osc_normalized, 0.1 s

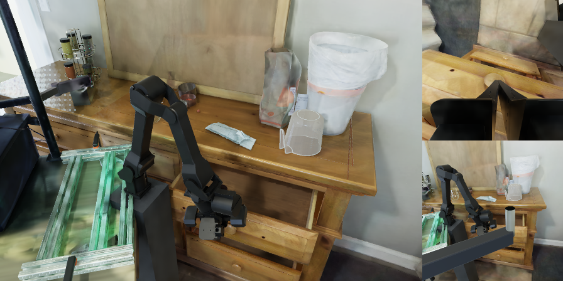R 40 -279 -136, 31 -21 -93, -19 94 -27, 0. Camera -513 -507 591, 75 36 -56, 43 -90 0

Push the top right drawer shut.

[0.038, -0.013, -0.035, 0.004, -0.036, -0.044, 0.99]
